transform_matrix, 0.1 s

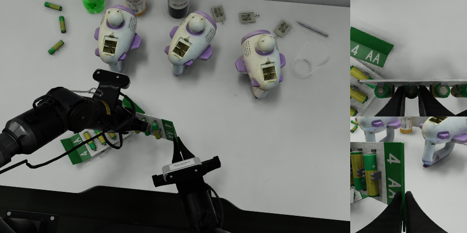R 232 -21 127, 87 37 -34, 40 -92 1, 1. L 270 90 130, 18 -33 -93, -20 -94 29, 13. Camera 101 -30 863, 25 3 -97, 12 -99 0
right matrix: 0.305 0.398 0.865 0.232 0.143 -0.917 0.372 -0.021 0.942 0.010 -0.336 0.127; gripper: 0.001
left matrix: 0.964 -0.202 0.176 0.270 -0.136 -0.935 -0.326 0.090 0.230 0.291 -0.929 0.130; gripper: 0.013

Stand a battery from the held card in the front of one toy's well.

right matrix: 0.305 0.384 0.872 0.233 0.130 -0.923 0.361 -0.023 0.943 0.004 -0.332 0.128; gripper: 0.000
left matrix: 0.960 -0.203 0.192 0.262 -0.134 -0.937 -0.322 0.100 0.245 0.283 -0.927 0.159; gripper: 0.000
